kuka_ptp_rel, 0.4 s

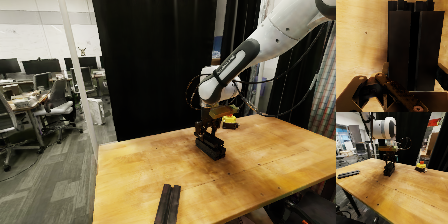R joints -21 23 15 -117 -9 138 4, 588 -69 70, -2 1 -100, 10 100 0, 64. Camera 94 485 488, 78 -51 -35, -56 -83 -4

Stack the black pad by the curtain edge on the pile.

PTP_REL {A1 0.47, A2 0.89, A3 -0.51, A4 -0.36, A5 -0.91, A6 1.45, A7 0.53}
GRIP(23.6)
